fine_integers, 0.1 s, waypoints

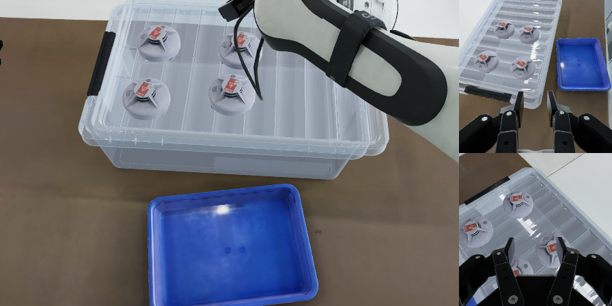R 617 49 372, 41 54 -74, 79 -62 -1, 61. L 422 397 432, 22 -72 -66, -97 -23 -7, 32. Camera 1 13 910, 50 4 -87, 7 -100 -1
61720,4931,37189,-23942,-11570,-9226,6061,42173,39710,43167,19342,-15865,9429,3218

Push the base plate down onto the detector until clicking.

58600,1327,37272,-23547,-11937,-9310,6038,42173,39709,43166,19386,-15942,9294,3207
